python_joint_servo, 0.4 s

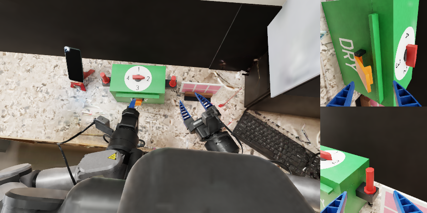R joints -20 -59 75 -121 73 44 21, 351 -69 188, 82 53 -19, 54 -84 0, 59. L joints -8 44 -64 -137 -36 79 -73, 319 127 153, 82 -4 -57, 56 -3 82, 49. Camera 125 17 914, 26 2 -97, 8 -100 0
right.servo_j([-0.343, -1.026, 1.310, -2.104, 1.273, 0.767, 0.361])
right.gripper.move(0.059)
left.servo_j([-0.137, 0.765, -1.120, -2.384, -0.621, 1.381, -1.270])
left.gripper.move(0.049)

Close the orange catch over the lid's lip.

right.gripper.move(0.060)
left.servo_j([-0.155, 0.760, -1.106, -2.385, -0.584, 1.389, -1.255])
left.gripper.move(0.050)
